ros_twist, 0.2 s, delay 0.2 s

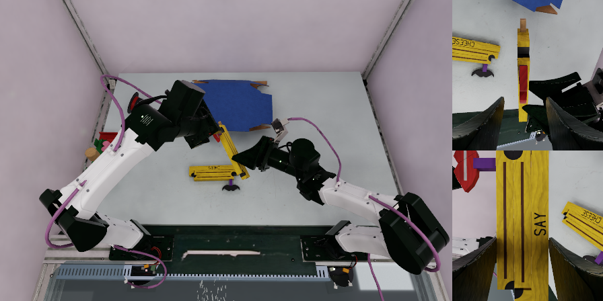R 235 -10 200, 49 87 -10, 44 -35 -83, 55. L 264 70 284, 58 -32 -75, 24 -81 54, 47. Camera -163 11 941, 49 3 -87, 0 -100 -3

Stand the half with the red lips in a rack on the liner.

right_twist: {linear: {x: 0.000, y: 0.000, z: 0.000}, angular: {x: 0.00, y: 0.00, z: 0.00}}
right_gripper: {position: 0.014}
left_twist: {linear: {x: 0.015, y: -0.013, z: -0.022}, angular: {x: -0.01, y: -0.02, z: 0.00}}
left_gripper: {position: 0.046}
